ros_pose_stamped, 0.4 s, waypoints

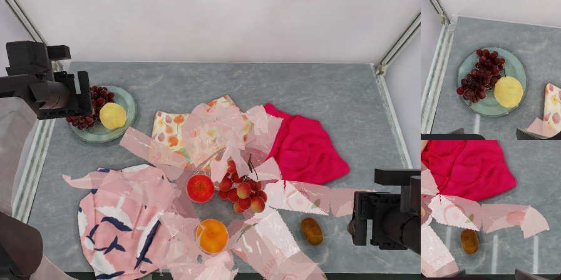R 162 -303 190, 46 0 -89, 0 -100 0, 68. L 443 367 186, 55 8 -83, 14 -99 0, 73. Camera 74 25 801, 43 0 -90, 1 -100 0
right_pose: {position: {x: 0.1621, y: -0.3033, z: 0.1902}, orientation: {x: -0.972, y: 0.001, z: -0.236, w: 0.002}}
right_gripper: {position: 0.0680}
left_pose: {position: {x: 0.4432, y: 0.3667, z: 0.1864}, orientation: {x: -0.954, y: -0.065, z: -0.291, w: 0.022}}
left_gripper: {position: 0.0735}

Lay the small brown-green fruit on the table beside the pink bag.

finished: true
